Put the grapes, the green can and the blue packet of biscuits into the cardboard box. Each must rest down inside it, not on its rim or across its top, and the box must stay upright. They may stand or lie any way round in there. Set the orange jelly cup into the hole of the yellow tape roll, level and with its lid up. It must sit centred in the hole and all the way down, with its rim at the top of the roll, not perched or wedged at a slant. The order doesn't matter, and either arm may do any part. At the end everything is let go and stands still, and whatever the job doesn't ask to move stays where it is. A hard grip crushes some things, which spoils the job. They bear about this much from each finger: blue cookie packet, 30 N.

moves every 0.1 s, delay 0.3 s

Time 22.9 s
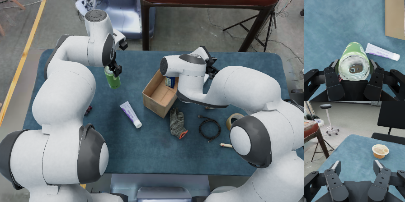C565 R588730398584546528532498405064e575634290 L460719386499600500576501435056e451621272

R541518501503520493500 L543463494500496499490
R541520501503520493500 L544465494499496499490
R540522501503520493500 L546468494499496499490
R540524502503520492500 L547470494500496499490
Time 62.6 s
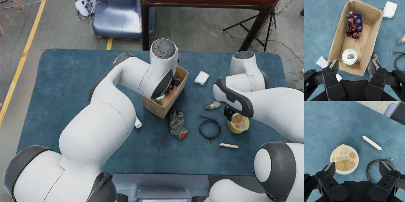C565 R602745340521591464413500450085e582620264 L516715368506598520596500472062e458617256

hold
hold
hold
hold
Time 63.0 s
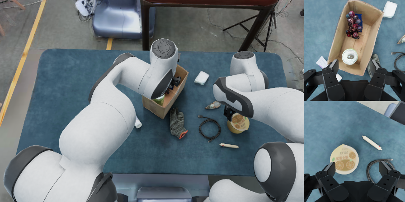C565 R602745340521591464413500450085e582620264 L516715368506598520596500472062e458617256

done
